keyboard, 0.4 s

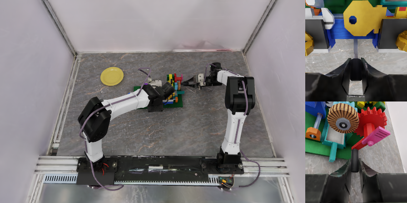R 163 901 609, -97 22 8, -4 -49 87, 15. L -14 879 436, -1 90 44, 100 0 3, 20. Camera 962, -3 88 48, 100 3 0

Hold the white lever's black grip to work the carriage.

R> x15 L> d1 r5 w1 k1 x20
